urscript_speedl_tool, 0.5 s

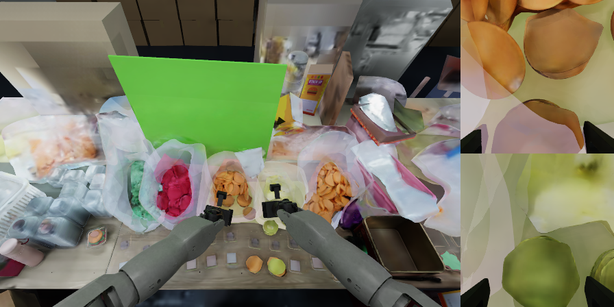R 197 902 406, -9 87 48, 99 3 13, 74. L -44 919 383, 9 87 49, 98 3 -21, 75. Base. Camera 943, 0 78 63, 100 0 0

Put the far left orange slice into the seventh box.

speedl(in_tool([0.000, 0.000, 0.000, 0.00, 0.00, 0.00]), a=5) # right
rq_move(46) # right
speedl(in_tool([-0.002, 0.000, 0.003, 0.00, 0.00, 0.00]), a=5) # left
rq_move(57) # left
set_base([0.000, 0.000, 0.000])
